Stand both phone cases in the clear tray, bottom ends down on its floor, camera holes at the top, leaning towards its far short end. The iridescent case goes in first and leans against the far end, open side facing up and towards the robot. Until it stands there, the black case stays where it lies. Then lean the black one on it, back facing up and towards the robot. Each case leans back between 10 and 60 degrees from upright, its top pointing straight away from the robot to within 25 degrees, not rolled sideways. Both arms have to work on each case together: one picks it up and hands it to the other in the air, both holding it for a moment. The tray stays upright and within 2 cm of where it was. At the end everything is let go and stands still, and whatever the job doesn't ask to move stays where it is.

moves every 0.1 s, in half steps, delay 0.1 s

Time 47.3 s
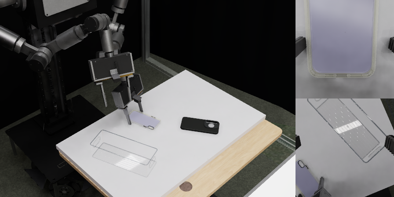C539 R466770580516591461407501464092e395735614 L482828625523596486448500415087e460761705 E500547

L500500500500502500460
L500500500500500500460
L500500500500500500460
L500500500500500500460
L500500500500500500460
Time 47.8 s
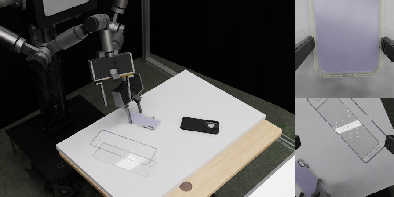C539 R466770580516591461407501464092e395735614 L482828625523596486448500415073e460761705 E500547

hold
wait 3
L499484499495500493490
L498466496489502485490
L490460484485510481490
L483460471480516480490
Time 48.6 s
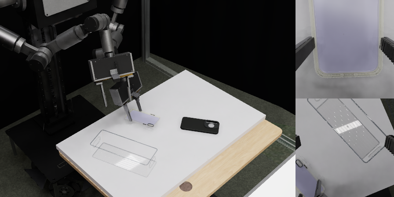C539 R466770580516591461407501464092e395735614 L481822624531593479445499416073e458762708 E500547

L476462463477518480490
L476464460479520481490
L476464460479522481490e478506528
L476462460479522481490e469504532
L473466461479522481490
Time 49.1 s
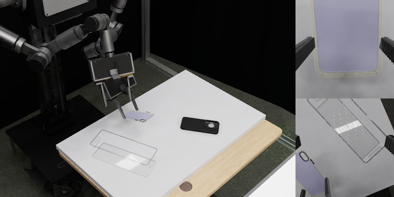C539 R466770580516591461407501464092e394735614 L475813614540580455430494429073e456764716 E500547

L475464459478522483490
L476464460478522483490e485504526
L475464459479522481490e475502529
L472464459479522481490
L475462459479522481490
